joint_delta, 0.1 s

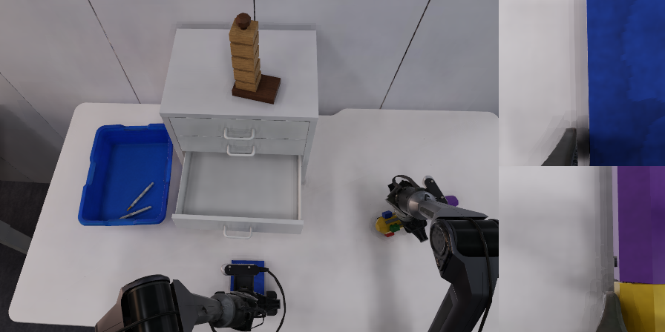R joints 1 117 -57 -48 34 112, 357 -388 28, 14 -37 -92, -94 -34 0, 44. L joints -71 114 -42 38 22 -107, 133 54 16, 21 1 -98, 1 -100 0, 99. Camera 1 7 1014, 46 4 -89, 2 -100 -4

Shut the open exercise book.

R500500500500500500456 L503501507511485493501
